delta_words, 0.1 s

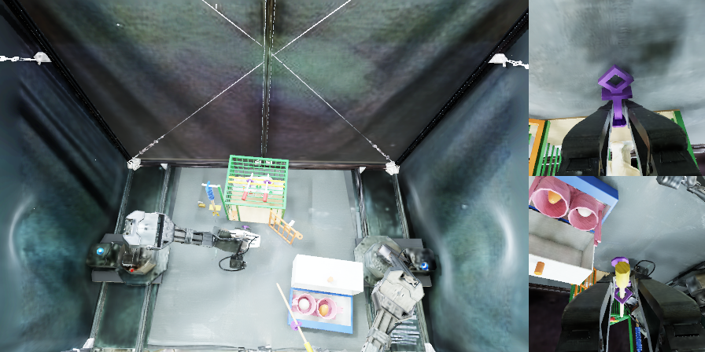R 146 945 -78, -18 91 38, -90 0 -44, 13. L -59 1217 331, 6 91 41, -99 1 12, 8. Camera 1234, 2 90 44, 100 -2 0

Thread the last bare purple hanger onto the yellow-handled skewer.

R right 0 close 13 L up 12 near 1 tipaway 0 close 8
